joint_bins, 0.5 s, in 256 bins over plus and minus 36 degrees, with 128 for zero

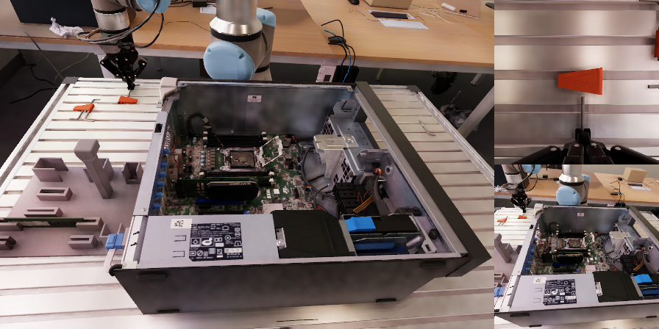R joints -22 -89 144 -146 -91 -292, -7 -358 17, -2 0 -100, 0 -100 0, 2. Camera 767 -94 484, -68 10 -73, 7 99 7

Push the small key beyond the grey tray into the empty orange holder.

129 130 129 125 128 129 0
